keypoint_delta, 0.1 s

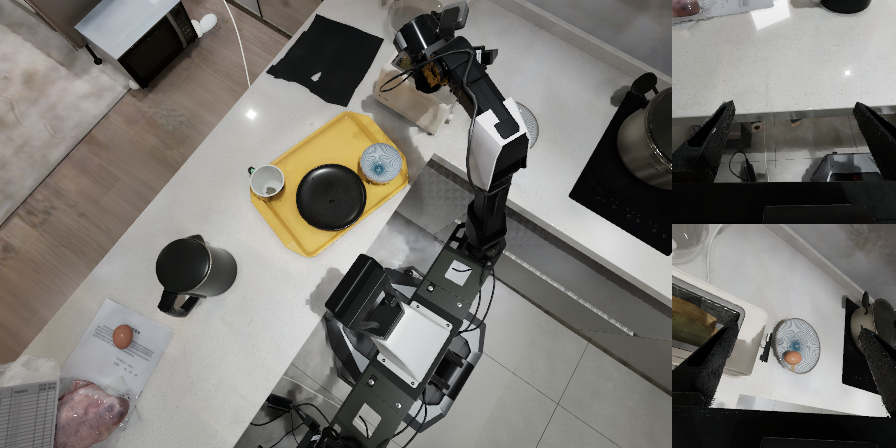R 289 612 510, 62 48 62, 77 -53 -35, 100. L -128 799 -282, -73 42 54, 61 3 79, 101. Camera 911, 0 98 22, 100 0 0

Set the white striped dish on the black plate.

R505494500502508495506497495
